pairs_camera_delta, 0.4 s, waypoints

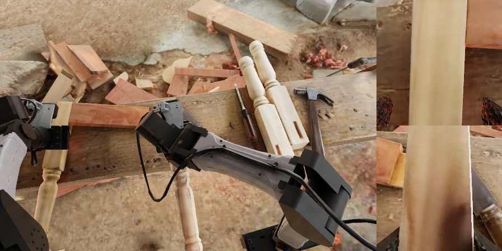R -45 14 760, -11 -22 97, 98 -18 7, 47. L -403 35 791, -8 3 100, 100 1 8, 81. Camera 799, 0 -42 -91

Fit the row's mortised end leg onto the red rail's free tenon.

R: position x=+5 y=-5 z=-2 rotation rx=+1.8 ry=+1.5 rz=+0.5 grip=-44 | L: position x=-6 y=-3 z=+45 rotation rx=+0.5 ry=-1.1 rz=+1.8 grip=-1
